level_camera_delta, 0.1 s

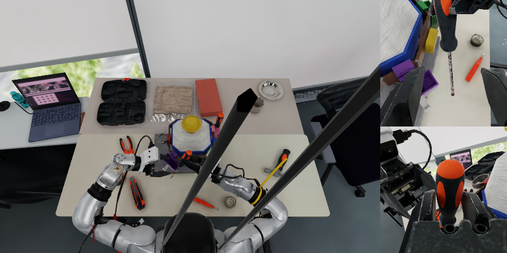R -16 736 285, -89 0 46, 41 43 80, 25. L -82 754 264, 85 52 12, 18 -7 -98, 52. Camera 981, 0 87 49, 100 0 0

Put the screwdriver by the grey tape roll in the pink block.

R508491506499501499475 L481521498507514513501
